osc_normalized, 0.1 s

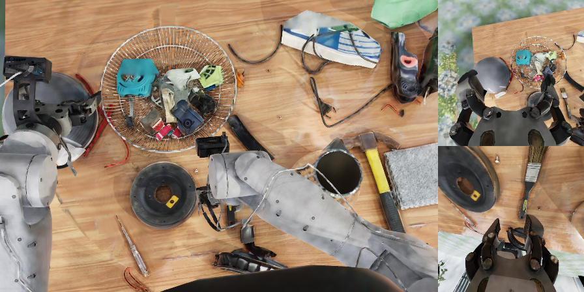R 347 -23 83, 1 15 -99, 2 -99 -15, 51. L 558 245 285, 80 -13 -58, -16 -99 -1, 120. Camera 190 1 1056, 28 -4 -96, -14 -99 0

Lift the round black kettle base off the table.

[0.036, 0.046, -0.010, -0.032, -0.004, 0.049, -0.13, 0.000, 0.000, 0.000, 0.000, 0.000, 0.000, -1.00]
